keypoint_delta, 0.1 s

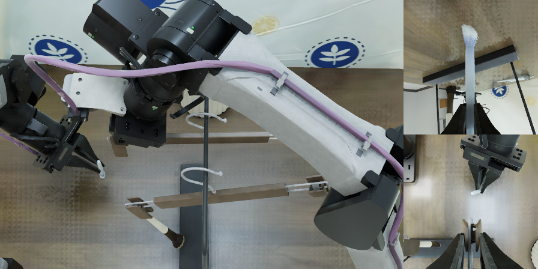R -115 528 293, -47 88 0, -1 0 100, 13. L -190 686 315, 66 73 -20, 44 -15 89, 6. Camera 808, 0 88 48, 100 0 0

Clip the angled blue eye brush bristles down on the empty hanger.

R500500500500500513500500487 L511497493515478480523472489
